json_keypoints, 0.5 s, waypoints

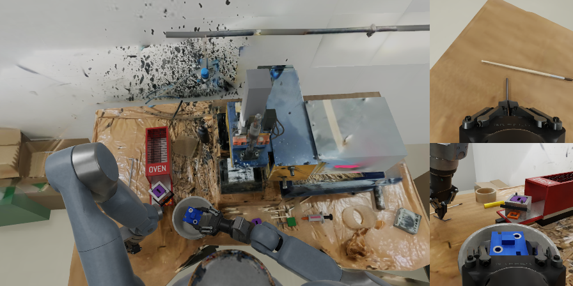R 326 85 69, 39 83 -40, 90 -43 -1, 60. L 220 347 13, -18 38 -91, 86 50 4, 4. Camera 48 24 1187, 47 -3 -88, -5 -100 1
{"right": {"points": [279.6, -14.2, 117.5, 289.8, 102.4, 69.5, 362.1, 68.3, 68.6]}, "left": {"points": [241.8, 301.4, 121.7, 229.9, 353.1, 13.5, 209.5, 341.3, 12.6]}}

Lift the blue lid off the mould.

{"right": {"points": [279.6, -14.2, 117.5, 308.6, 93.4, 69.1, 343.2, 77.1, 68.7]}, "left": {"points": [241.1, 301.5, 120.2, 227.9, 352.5, 11.9, 210.6, 342.4, 11.1]}}
